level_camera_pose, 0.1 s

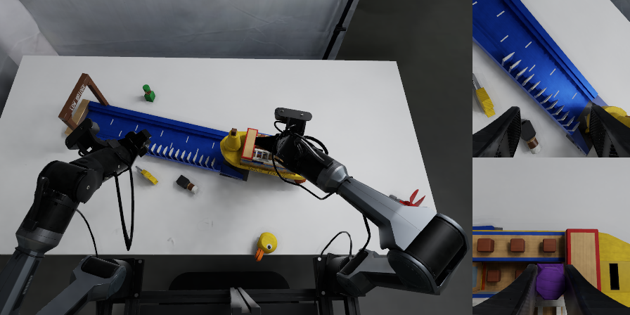R 149 691 325, 12 87 49, 98 -1 -21, 20. L -219 609 275, 17 77 62, 76 -50 41, 53. Camera 851, 2 92 38, 100 -2 0
R537673331512587549598499479020 L445652319517577562576450541053

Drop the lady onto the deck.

R537674332512587548598499478000
